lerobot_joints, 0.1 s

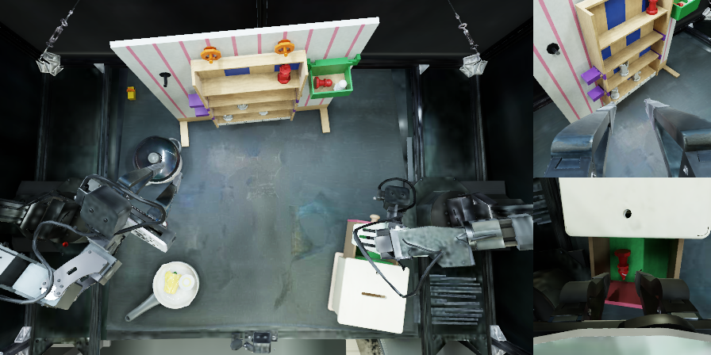R joints 9 -18 44 6 76 108, -57 -285 114, -6 -24 -97, 16 96 -24, 29. L joints -23 -24 26 66 81 -87, 77 153 339, 77 -49 -40, -54 -84 -1, 26. Camera 15 -2 855, 11 -1 -99, 0 -100 1
{"right_j1.pos": 9.5, "right_j2.pos": -18.1, "right_j3.pos": 44.0, "right_j4.pos": 6.0, "right_j5.pos": 76.0, "right_j6.pos": 107.8, "right_grip.pos": 49, "left_j1.pos": -23.3, "left_j2.pos": -24.3, "left_j3.pos": 25.9, "left_j4.pos": 66.1, "left_j5.pos": 80.5, "left_j6.pos": -87.3, "left_grip.pos": 44}

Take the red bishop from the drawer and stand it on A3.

{"right_j1.pos": 10.1, "right_j2.pos": -16.6, "right_j3.pos": 47.3, "right_j4.pos": 6.3, "right_j5.pos": 71.0, "right_j6.pos": 107.7, "right_grip.pos": 48, "left_j1.pos": -23.4, "left_j2.pos": -23.8, "left_j3.pos": 25.8, "left_j4.pos": 66.3, "left_j5.pos": 80.6, "left_j6.pos": -87.2, "left_grip.pos": 42}
